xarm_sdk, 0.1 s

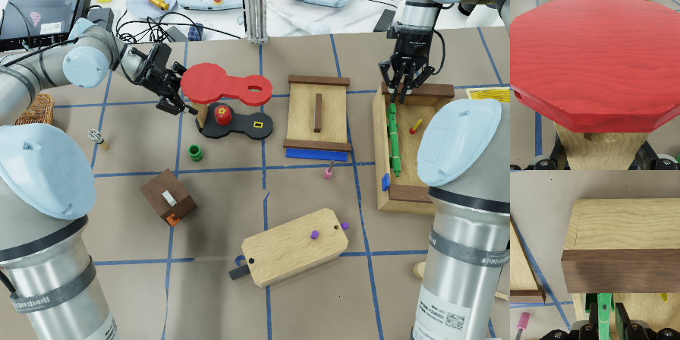R 686 -355 106, -56 9 -83, -13 -99 -1, 19. L 717 169 88, -17 -74 -65, -98 22 0, 64. Camera 174 -3 817, 41 3 -91, -3 -100 -4
right.set_servo_cartesian([686.4, -355.5, 105.7, -179.0, 34.2, -7.1])
right.set_gripper_position(187)
left.set_servo_cartesian([717.2, 169.2, 87.5, 179.9, -49.7, -102.6])
left.set_gripper_position(623)

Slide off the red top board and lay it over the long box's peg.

right.set_servo_cartesian([700.8, -342.9, 139.7, -180.5, 33.5, -11.5])
right.set_gripper_position(572)
left.set_servo_cartesian([717.2, 169.0, 87.6, 179.9, -49.7, -102.6])
left.set_gripper_position(230)
